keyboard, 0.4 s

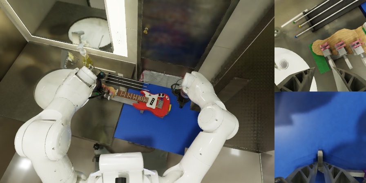R 301 1069 455, 1 100 3, 36 -3 93, 5. L -216 913 479, 2 93 37, 73 24 -64, 28. Camera 1083, 1 90 44, 100 -1 0

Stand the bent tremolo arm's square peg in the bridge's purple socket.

R> a2 r13 q1 j1 x5
